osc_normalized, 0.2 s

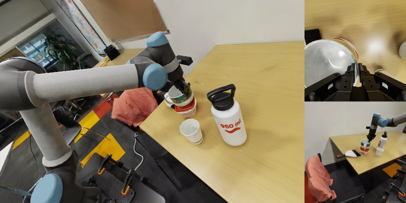R 618 -254 178, 1 -1 -100, -42 -91 0, 8. Camera 184 -628 628, 46 69 -56, 48 -73 -50

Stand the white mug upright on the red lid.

[-0.001, 0.003, 0.000, 0.000, 0.000, 0.000, 1.00]
